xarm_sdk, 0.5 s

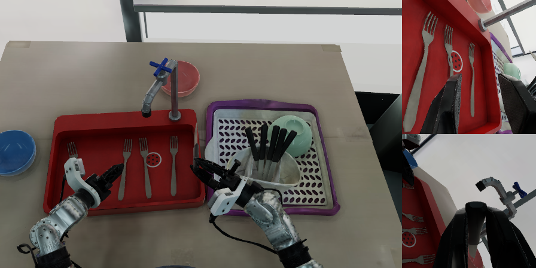R 343 -35 223, 53 84 13, 43 -40 81, 17. L 389 157 110, 80 -50 -33, -1 -57 82, 34. Camera 12 2 885, 52 -6 -85, -3 -100 6
right.set_servo_cartesian([343.5, -35.0, 222.8, 80.9, -34.7, 152.7])
right.set_gripper_position(172)
left.set_servo_cartesian([388.7, 156.6, 110.4, 111.8, -27.6, 47.9])
left.set_gripper_position(357)

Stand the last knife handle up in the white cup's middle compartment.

right.set_servo_cartesian([352.5, -76.8, 267.2, 84.3, -58.9, 144.9])
right.set_gripper_position(0)
left.set_servo_cartesian([402.6, 216.7, 91.4, 132.2, -36.0, 42.2])
